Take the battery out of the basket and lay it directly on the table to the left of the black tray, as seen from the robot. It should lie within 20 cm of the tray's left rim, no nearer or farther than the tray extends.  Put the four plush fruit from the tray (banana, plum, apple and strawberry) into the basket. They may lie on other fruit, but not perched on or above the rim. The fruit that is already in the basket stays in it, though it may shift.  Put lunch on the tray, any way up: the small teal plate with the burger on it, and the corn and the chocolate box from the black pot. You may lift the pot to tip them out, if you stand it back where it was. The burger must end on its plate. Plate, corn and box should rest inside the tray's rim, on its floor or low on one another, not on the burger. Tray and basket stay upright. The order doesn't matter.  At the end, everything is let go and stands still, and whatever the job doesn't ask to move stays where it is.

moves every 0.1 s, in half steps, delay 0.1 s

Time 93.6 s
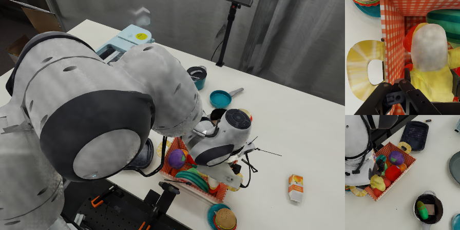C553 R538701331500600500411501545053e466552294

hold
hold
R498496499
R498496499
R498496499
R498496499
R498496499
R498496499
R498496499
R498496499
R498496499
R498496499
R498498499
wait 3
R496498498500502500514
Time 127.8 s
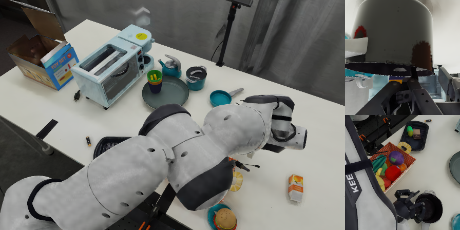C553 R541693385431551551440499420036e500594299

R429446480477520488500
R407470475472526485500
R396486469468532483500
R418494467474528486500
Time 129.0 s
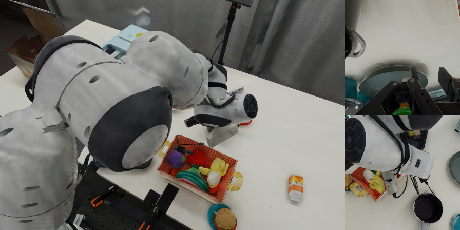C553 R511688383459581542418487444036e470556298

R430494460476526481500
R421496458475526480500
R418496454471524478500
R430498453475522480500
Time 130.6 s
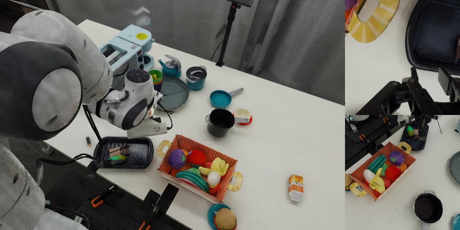C553 R464696369495600504402496482036e442544295

R462550469495510493500
R462568469493510492500
R475560475495508493500
R486572484498504495500
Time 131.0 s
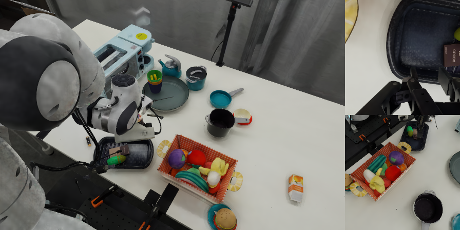C553 R456703365499600500401499486036e441546299

R498578490
R508572493
R508570493
R505564498
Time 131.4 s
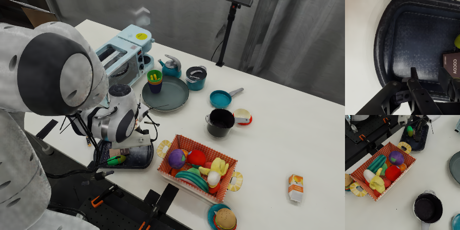C553 R454712363500600499401499486036e442550307

R508548502
R496530503
R487516502
R481508501
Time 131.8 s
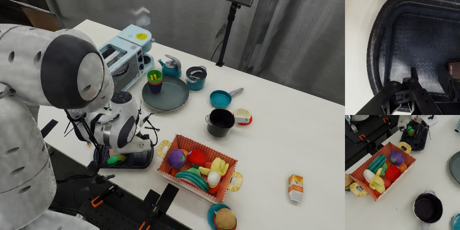C553 R453718363500600499401499487036e442554312

R486502501
R489502499
R491502495
R492502494
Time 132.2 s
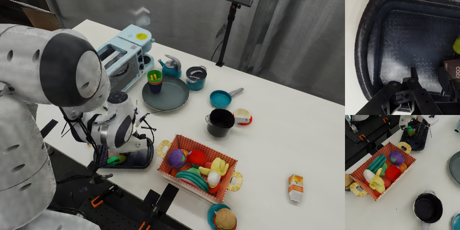C553 R450718364500600499401499486036e441554312

R490502493
R490502490
R494502490
R499502488
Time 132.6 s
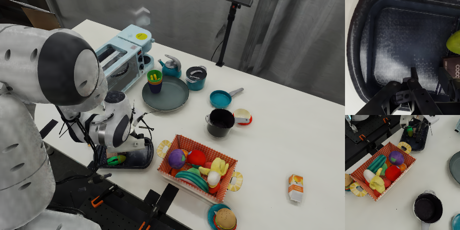C553 R448718364500600499401499486036e440554313

R506502489
R508502489
R508502489
R508502489
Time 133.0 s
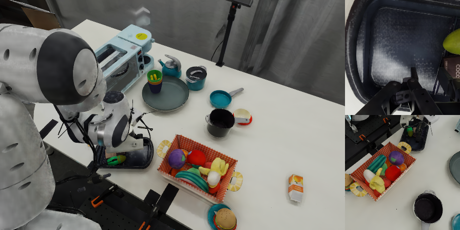C553 R447718364500600499401500486036e440554313

R507500490
R504500493
hold
hold
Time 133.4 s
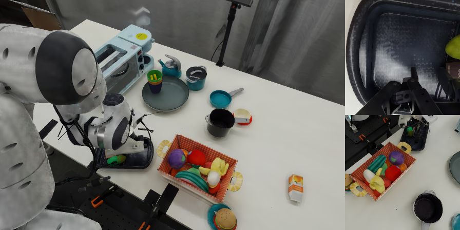C553 R448718363501600500401501487036e439554313

hold
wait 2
R508468502
R513438500
R514394499
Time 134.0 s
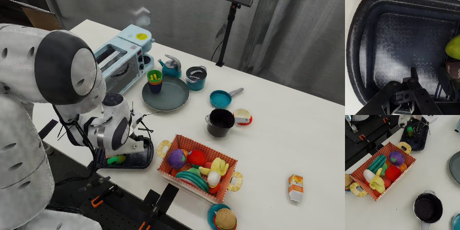C553 R449717363501600501401501487036e439552310

R513358493
R529342472
R546342452497498501500
R564374432
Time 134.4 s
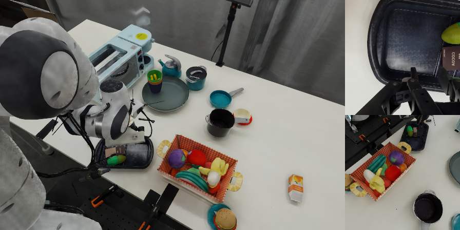C553 R452699364501600501401501488036e438545296

R575410420496494503500
R576438418496492503500
R552464437496492503500
R550474441496492503500
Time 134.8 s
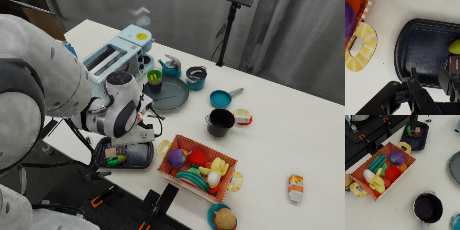C553 R462689356501600501401501487036e438539280

R552476441496492503500
R566476436496490503500
R552478449499492502500
R556478446499492502500
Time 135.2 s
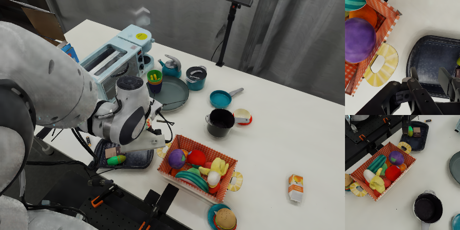C553 R472687348501600500401501485036e438538274

R557478444499492502500
R568478437497490501500
R552480449497492501500
R555480448496492503500
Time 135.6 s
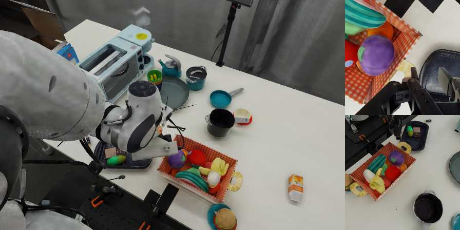C553 R481685341501600500401501483036e439538269

R559480445498492504500
R569480439498490504500
R556482451499492502500
R557482449497492501500
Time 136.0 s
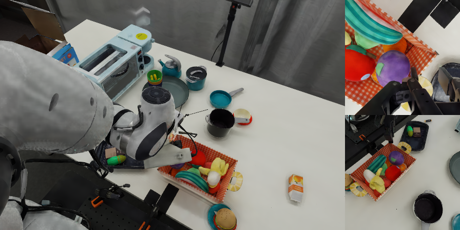C553 R490684334501600500402501482036e440537266

R560482448497492501500
R570482442496490503500
R556484455498492504500
R563484454496492503500
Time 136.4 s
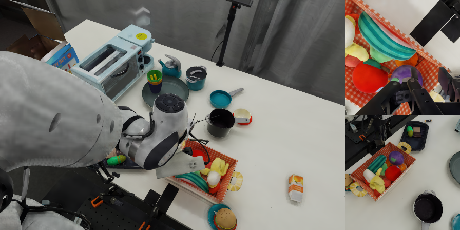C553 R498683327501600500402501480036e441537263

R568484453497492501500
R579484445497490501500
R565486455497492501500
R568490453496492503500
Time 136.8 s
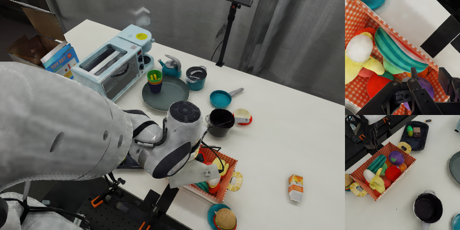C553 R506682320502600500403502478036e442538262

R572494450496490503500
R580498443495490502500
R566500454495492502500
R568504453494492503500
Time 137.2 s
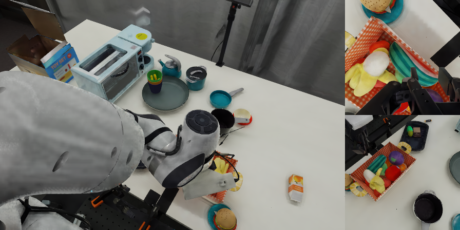C553 R515681313503600500403503475036e443538262

R571508452495490504500
R582510444495488504500
R567510456497492505500
R567512454498492504500
